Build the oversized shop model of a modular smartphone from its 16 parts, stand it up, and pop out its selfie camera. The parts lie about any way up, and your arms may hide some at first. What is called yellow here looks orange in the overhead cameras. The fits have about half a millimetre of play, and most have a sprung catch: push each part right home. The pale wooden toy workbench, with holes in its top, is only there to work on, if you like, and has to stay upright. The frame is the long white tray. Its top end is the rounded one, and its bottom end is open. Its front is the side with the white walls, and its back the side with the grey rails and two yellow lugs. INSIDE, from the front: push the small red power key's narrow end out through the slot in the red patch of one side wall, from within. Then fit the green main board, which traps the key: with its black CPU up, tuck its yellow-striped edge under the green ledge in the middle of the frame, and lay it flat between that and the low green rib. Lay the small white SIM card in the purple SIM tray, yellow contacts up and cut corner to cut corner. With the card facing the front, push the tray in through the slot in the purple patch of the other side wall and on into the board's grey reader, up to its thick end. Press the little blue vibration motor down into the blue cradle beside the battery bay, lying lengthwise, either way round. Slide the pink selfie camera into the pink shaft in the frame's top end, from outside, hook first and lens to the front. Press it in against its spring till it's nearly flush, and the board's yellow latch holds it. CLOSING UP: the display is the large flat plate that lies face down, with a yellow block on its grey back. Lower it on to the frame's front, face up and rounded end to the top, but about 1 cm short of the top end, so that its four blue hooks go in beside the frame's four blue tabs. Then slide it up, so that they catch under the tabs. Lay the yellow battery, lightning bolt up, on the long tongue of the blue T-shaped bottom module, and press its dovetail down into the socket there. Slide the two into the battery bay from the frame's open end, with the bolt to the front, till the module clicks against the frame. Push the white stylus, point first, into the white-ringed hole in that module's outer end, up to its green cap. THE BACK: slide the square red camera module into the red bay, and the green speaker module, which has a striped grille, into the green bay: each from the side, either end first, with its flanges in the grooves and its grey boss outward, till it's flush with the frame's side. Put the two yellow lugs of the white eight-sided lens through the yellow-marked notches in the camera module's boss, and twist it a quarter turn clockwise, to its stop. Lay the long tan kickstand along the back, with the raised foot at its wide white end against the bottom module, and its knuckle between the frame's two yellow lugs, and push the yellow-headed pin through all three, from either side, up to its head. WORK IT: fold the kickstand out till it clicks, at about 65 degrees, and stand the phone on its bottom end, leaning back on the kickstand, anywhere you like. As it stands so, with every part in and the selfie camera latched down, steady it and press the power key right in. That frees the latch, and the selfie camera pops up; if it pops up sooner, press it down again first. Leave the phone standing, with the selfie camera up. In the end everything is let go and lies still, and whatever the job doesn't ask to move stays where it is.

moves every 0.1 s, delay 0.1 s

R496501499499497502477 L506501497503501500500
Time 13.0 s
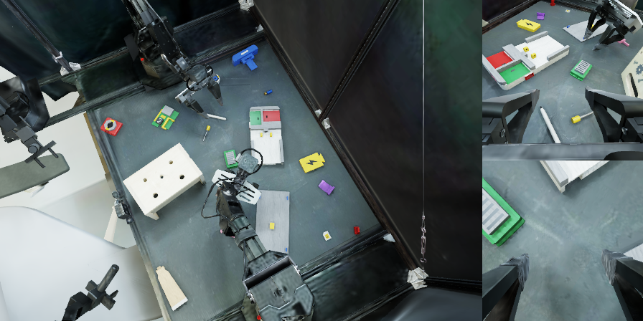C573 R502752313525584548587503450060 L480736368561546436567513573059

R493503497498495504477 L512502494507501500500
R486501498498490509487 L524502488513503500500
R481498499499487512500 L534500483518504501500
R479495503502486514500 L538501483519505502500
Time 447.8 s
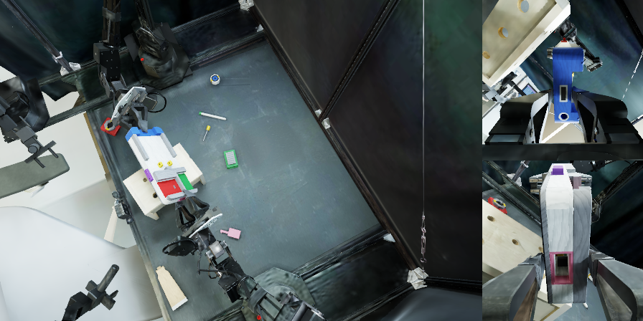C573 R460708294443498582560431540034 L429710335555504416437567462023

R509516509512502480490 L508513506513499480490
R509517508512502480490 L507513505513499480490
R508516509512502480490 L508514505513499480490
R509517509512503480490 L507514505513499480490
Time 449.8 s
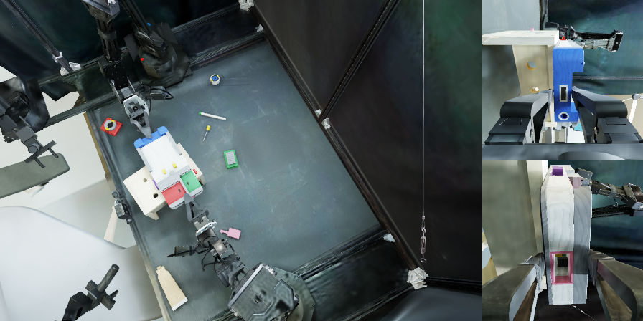C573 R462722297441497580502400497035 L432725338556503417496600500023

R506510506498502499490 L507507504502498498490
R507510505498502499490 L507506504
R507510505498502499490 L508506504502498498490
R507510506498503499490 L507505503
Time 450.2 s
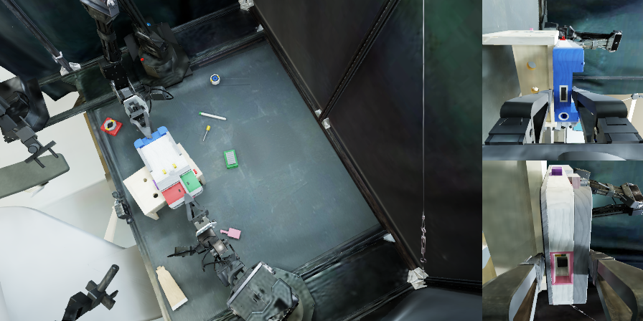C573 R462722297441496580502400496035 L432725338556502417496600500023

R507510505497503499490 L507506503502498499490
R507510505497503499490 L507506503
R507509505497503499490 L507505503
R506510505497503498490 L507506503502498499490
R506510505497503498490 L507506503502498499490
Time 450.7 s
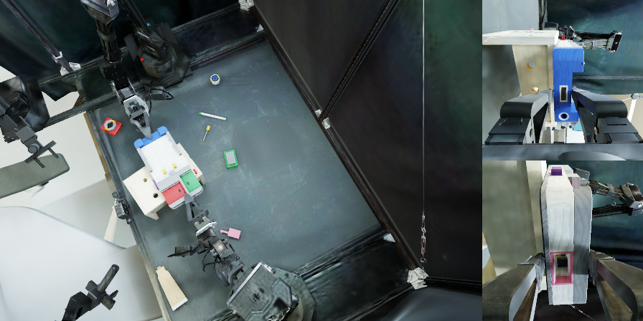C573 R462722297441496580502400496035 L432726338556502417496600500023

R507509505498503499490 L507506503502498498490
R507510505498502499490 L507506503502498498490
R506510505498502498490 L507505504502498498490
R506509505498502499490 L507505504502498499490
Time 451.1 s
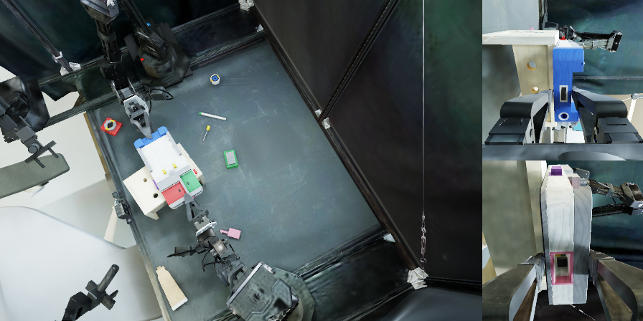C573 R462722297441496580502400496035 L432726338556502417496600499023

R507510506498503498490 L507506504502498499490
R507510505498503498490 L508506503503498498490
R507510505498503498490 L507505503502498498490
R507510505497503499523 L504503503502498498490
R506510505497502499523 L502501502503498499490
R507509502498502499519 L502501502502498498490
R508509496497502498500 L502500502
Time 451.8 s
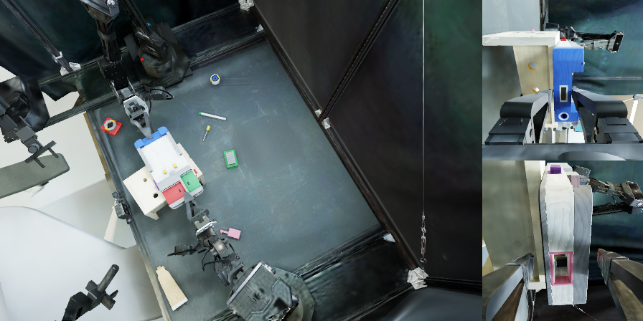C573 R462722297442495581503400496054 L432726338556503418496600501023

R510508488497502498500 L501501502
R511509481496501497500 L501501502
R512510481493501496491 L501502503
R514512485489501495491 L501501502
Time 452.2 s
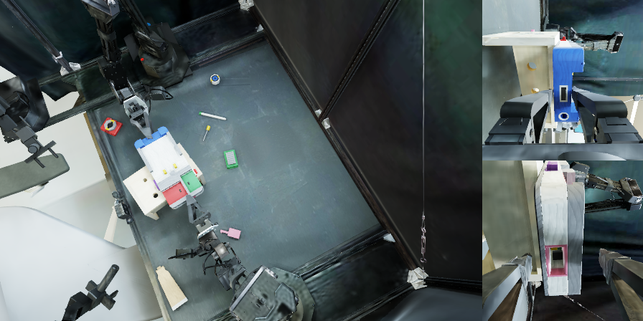C573 R464721294443496582502400497055 L432726338557503418495600501023

R517513488485502493494 L501502503
R518516489483502492500 L501502503
R517517490482502493500 L501501502
R517519490481501493500 L501501502
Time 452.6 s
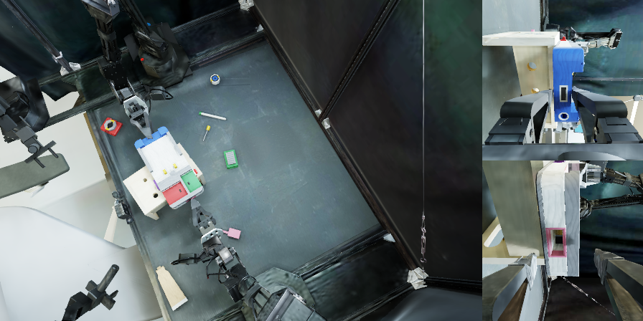C573 R468721291444510582497401510048 L432726338557503418495600501023

R518519490481501494500 L501501502
R520520490481502494500 L501502503
R521520490480503494500 L501501503
R520520490479503494500 L501502503
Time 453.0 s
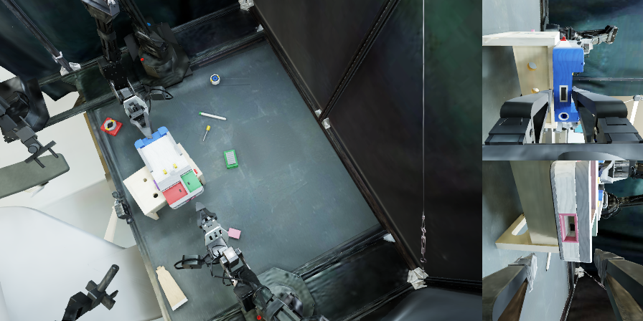C573 R472723288445528579492405529048 L432726338557503418495600501023

R521519491479503495500 L501501502
R519517491479503497500 L501502503
R520517491478503498500 L501501502
R520517490477503498500 L501501502
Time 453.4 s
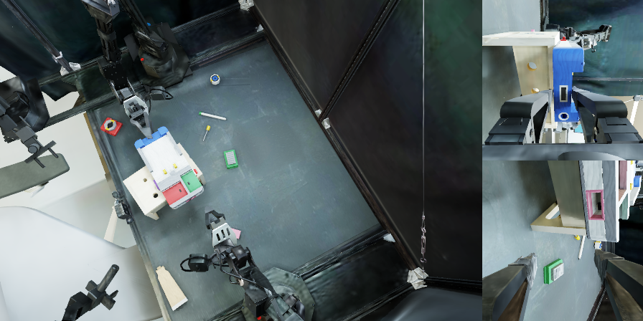C573 R479726284448548571488414549048 L432726338557503418495600501023

R522518489476503498500 L501501502
R523518488475504498500 L501502503
R523518488475505500500 L501502503
R522519487475505501500 L501501502
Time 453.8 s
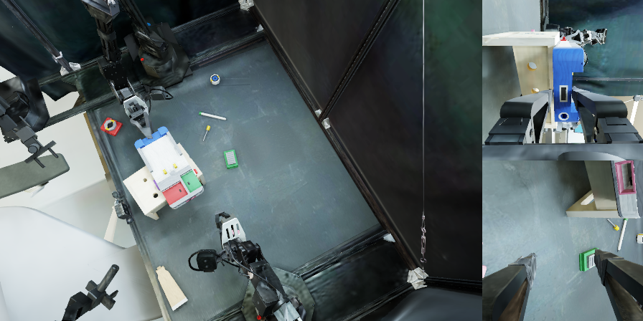C573 R486730280451565558488429569048 L432726338557503418495600501023

R521519487475507503500 L501501502
R520519487475507505500 L501501502
R519519487475508507500 L501502503
R519519487475509508500 L501502503
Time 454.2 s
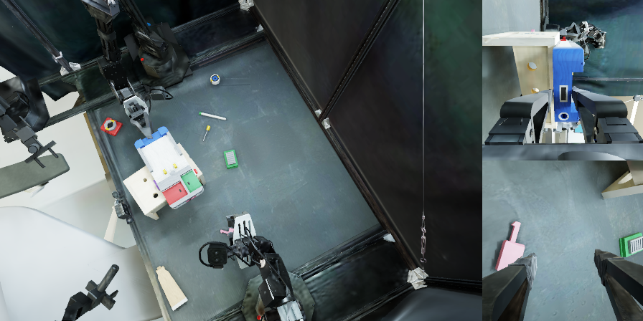C573 R493734276452576543495448585048 L432726338557503418495600501023

R518518489476510510500 L501501502
R516518489477510511500 L501502502
R514517489479511512500 L501501502
R513516489480512513500 L500501502
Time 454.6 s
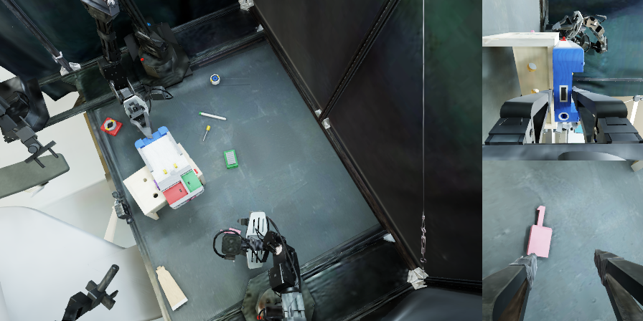C573 R500739273448580530509470595048 L432726338557503418496600501023

R511515489481512514500 L500502502
R509515489482512514500 L501502502
R505512490486509511500 L501502502
R500513491489506509500 L500502502
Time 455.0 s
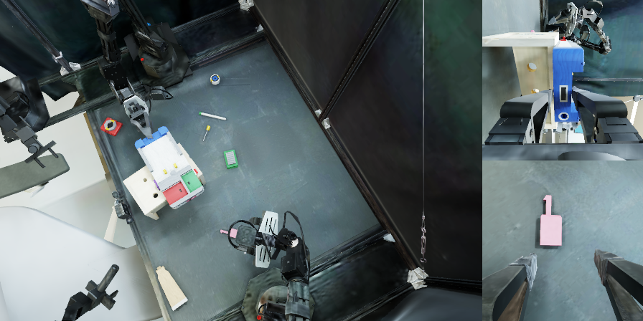C573 R505742271442578525524487596048 L432726338557503418496600501023

R497514492491504508500 L500501502
R496515492491504507500 L500501502
R496514492491504506500 L501502502
R495513493493503505500
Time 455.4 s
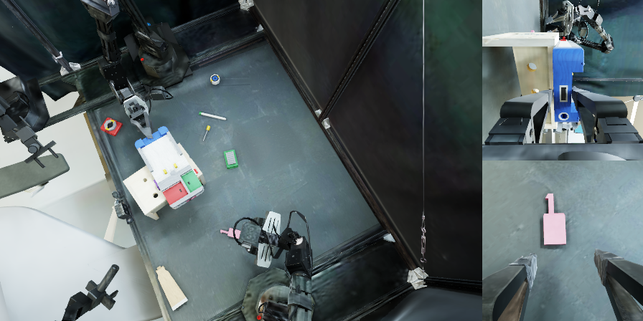C573 R505745271439576523528493596048 L432726338557503418496600501023

R494514493494502504500 L501501502
R495512493495502503500 L501501502
R496510492494502503500 L500501502
R495508492494501503500 L500501502
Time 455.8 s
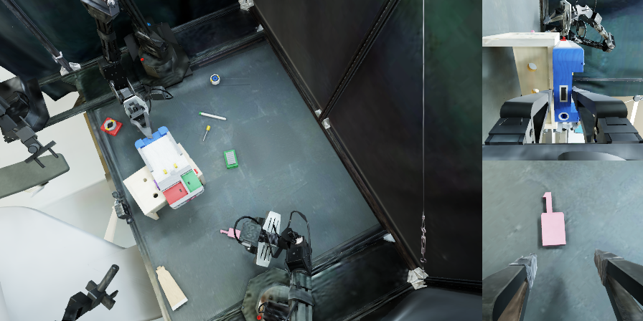C573 R505747271438575524530494595048 L432726338557503418496600501023

R495507491494500503500 L501502502
R495507491495500503500 L501502502
R495507491495500503500 L501501502
R495506492495501503500 L501501502
R495506491495500503500 L500501502
R495506491495500504500 L500502502
R495507492494501504500 L501502502
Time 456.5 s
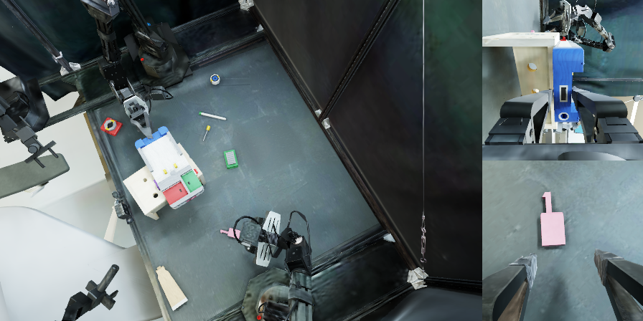C573 R505747271439575524530494595048 L432726338557503418496600501023

R495507491494501504500 L501501502
R496507491494501503500 L501501502
R496506492495501503500 L500501502
R496506491495500503500 L500502502
R493511491494500504500 L501501502
R490516492493500504500 L500501502
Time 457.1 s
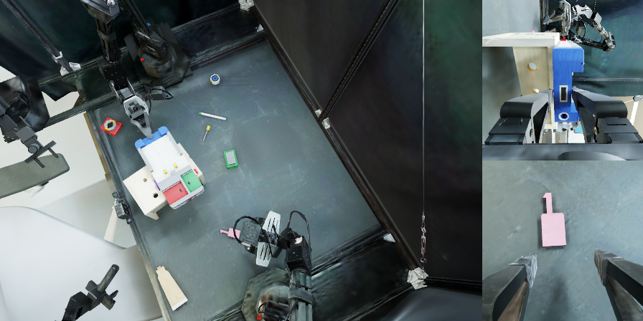C573 R505748271438575523530495595048 L432726338557503418496600501023

R486521491493499504500 L501501502
R485522491493499504500 L500501502
R486521491493500504500 L501501502
R488518490493500504500 L501501502
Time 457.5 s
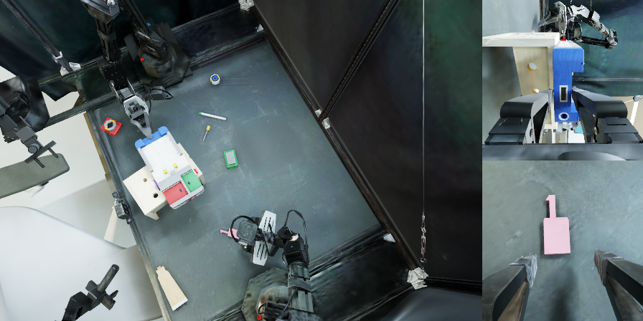C573 R502752271437574521528497596048 L432726338557503418496600501023

R490516490493500503500 L501501502
R492514490494501503500 L501502502
R492514490494500502500 L500501502
R493513491494501502500 L500501502
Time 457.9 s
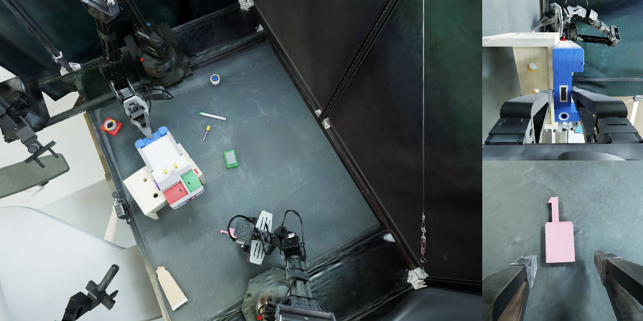C573 R500756272436574519527499596048 L432726338557503418496600501023

R493511490494500503500 L501501502
R494510490495501503500 L501501502
R495510490495501502500 L501501502
R495509489495501502500 L500501502
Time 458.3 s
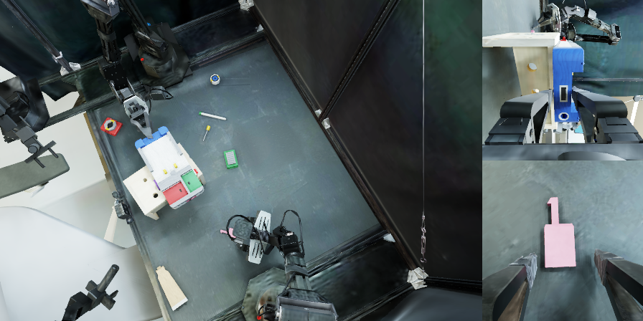C573 R499758272436574519528499596048 L432726338557503418496600501023

R495507489495500502500 L500501502
R496506489494500502500 L501501502
R496506489494500503500 L501501502
R497506489495500503500 L500502502
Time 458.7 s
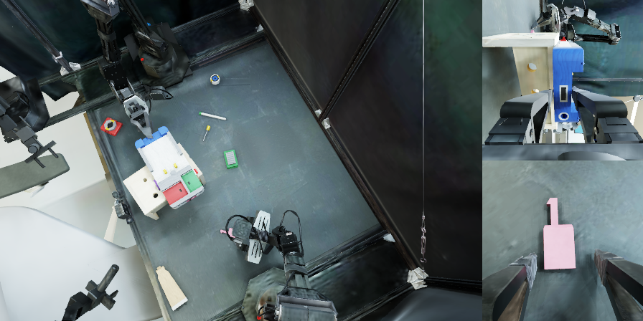C573 R498759272436574519527499596048 L432726338557503418496600501023

R497505489495500502500 L501502502
R497505490495501502500 L500501502
R497505490495501502500 L501501502
R497505490495501503500 L501501502
R497505490495501503500 L501501502
R497505490495501503500 L500501502
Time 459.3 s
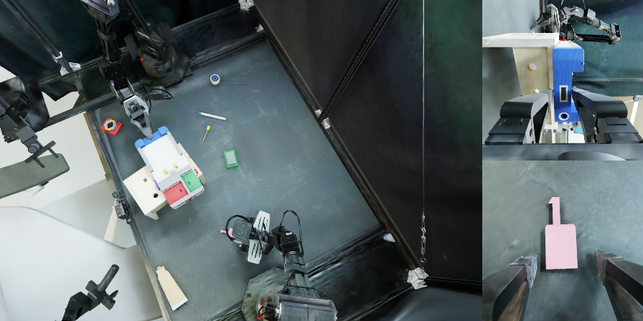C573 R498759272436574519527499596048 L432726338557503418496600501023

R497505490495501502500 L501501502
R497505489495501502500 L501502502
R497505490495501502500 L501502502
R497505490495501503500 L500501502
R497505489495501502500 L500502502
R497505489495501502500 L501502502
R497505489495501503460 L500502501
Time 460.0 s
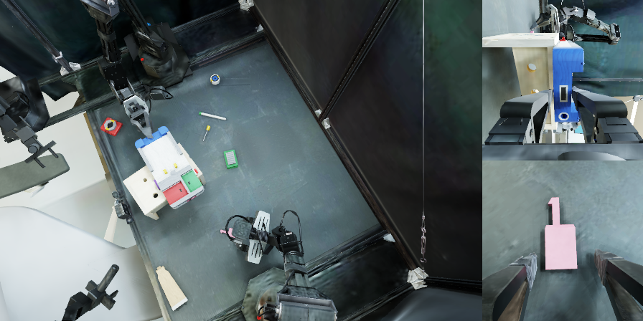C573 R498759272436574519527499596048 L432725338557503418496600501023

R497505490495501503460 L501502502
R497505489494501503467 L501502502
R496505489494501502475 L500502501
R496506488494501502475 L501502502
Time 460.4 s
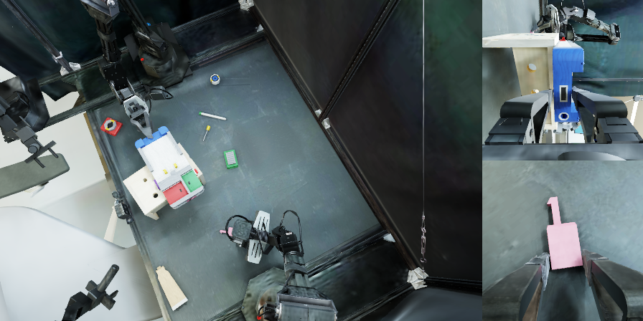C573 R498759272436574519527499596027 L432726338558503418496600501023

R497505489495501502475 L500502502
R497500489495501503490 L500502502
R497495489495501503490 L500502502
R497485489494501502490
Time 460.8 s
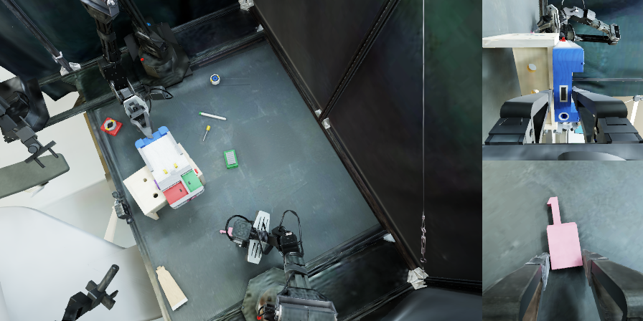C573 R498758272436574519527499596027 L432726338558503418496600501023

R497477490494500502490
R495476494494499499490
R492479495492498497490
R490484496491498495490
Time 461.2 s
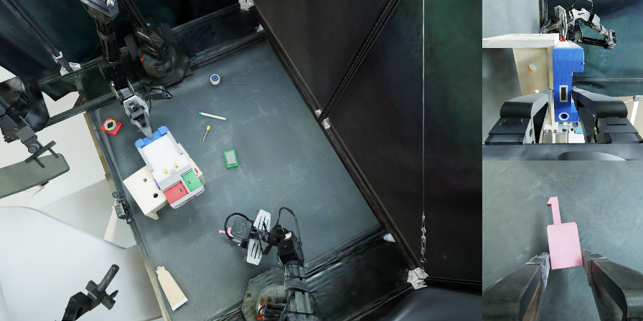C573 R497749271437576517529502596026 L432726339558503418497600501023

R489487497490498494490
R490489498491499493490
R490489498491500492490
R490489499492501492490
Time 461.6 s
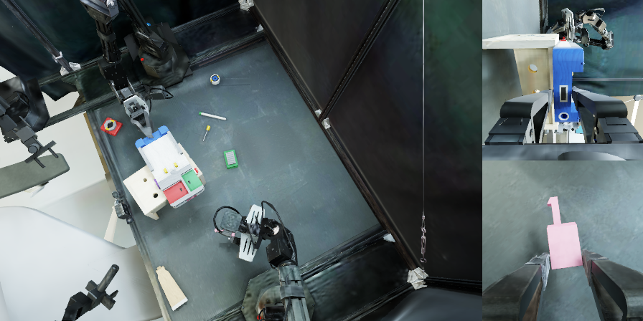C573 R494743271444582511529507595026 L432726339558503418497600501023

R490490499492502491490
R491491500494504491490
R491491500494505490490
R491490502497507490490
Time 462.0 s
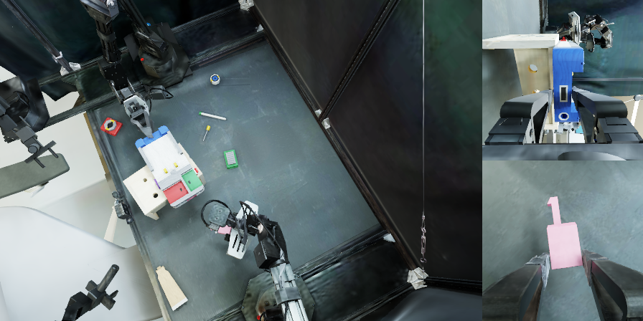C573 R491737272454588509535509593026 L432726339558503418497600501023

R491491501498508490490
R491491502500509491490
R492492504501509492490
R492492504503510494490
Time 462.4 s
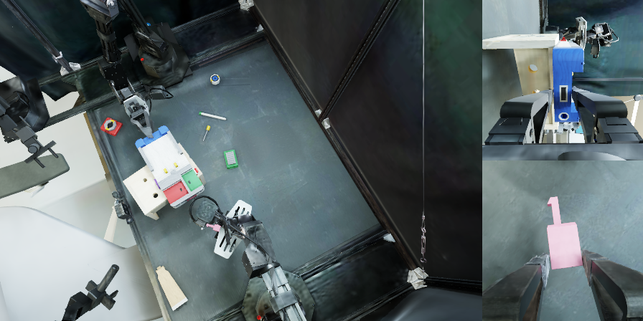C573 R488732272465593514546504589026 L432726339558503418497600501023

R492493504504511495490
R491493504505512497490
R491493505507512499490
R490493506508513501490
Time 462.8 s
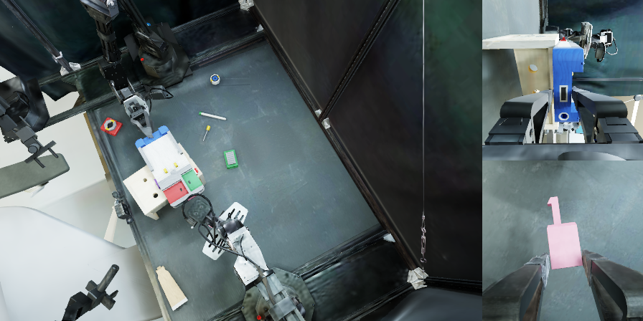C573 R485728274472592525559496581026 L432726339558503418497600501023

R490493506509514503490
R491497504508513505490
R492499503508512506490
R493500504507512507490
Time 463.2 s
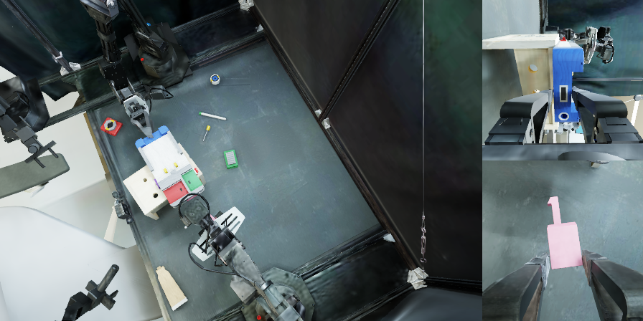C573 R481723276471586542573491568026 L432726339558503418497600501023

R493501503506511508490
R493502503505510509490
R492504504504509509490
R493510504502505505490
